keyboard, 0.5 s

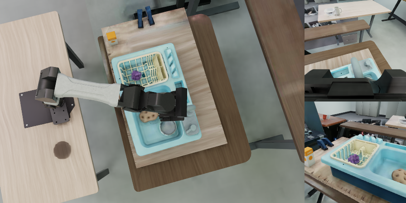R 94 1032 131, 76 65 -2, -3 0 -100, 51. Camera 1224, 1 99 15, 100 -1 0

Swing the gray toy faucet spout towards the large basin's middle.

> d4 w31 e4 x1
